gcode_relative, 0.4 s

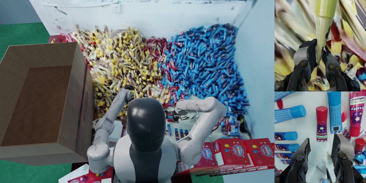R 356 -314 78, 1 11 -99, 99 -14 0, 42. L 571 78 86, 29 -10 -95, -34 -94 0, 6. Camera -146 34 1410, 52 -2 -85, -7 -100 -1

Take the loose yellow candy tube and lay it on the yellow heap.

T1 G91 G1 X0.5 Y-3.7 Z-8.4 A0.1 B-0.1 C-0.7 S36.3
T2 G91 G1 X-0.2 Y0.4 Z0.7 A-0.2 B-0.1 C0.1 S30.2
